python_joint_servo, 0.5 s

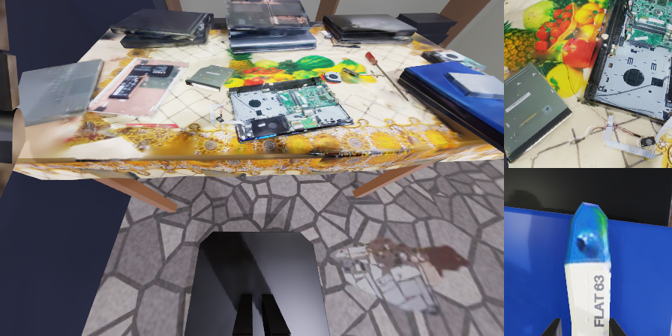R joints -90 77 88 -74 -86 -65 64, 511 -696 85, 20 -47 -86, -92 -39 0, 25. L joints 72 -44 -32 85 93 -24 -88, 616 219 246, 37 -66 -65, -87 -49 1, 99. Torso joints 160. Base. Camera 219 27 295, 50 0 -87, 1 -100 0
right.servo_j([-1.573, 1.338, 1.539, -1.297, -1.494, -1.128, 1.112])
right.gripper.move(0.025)
left.servo_j([1.262, -0.762, -0.560, 1.489, 1.621, -0.420, -1.544])
left.gripper.move(0.099)
torso.move(0.160)
base.move(0.000, 0.000, 0.000)

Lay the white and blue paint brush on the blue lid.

right.servo_j([-1.531, 1.338, 1.522, -1.297, -1.542, -1.130, 1.056])
right.gripper.move(0.010)
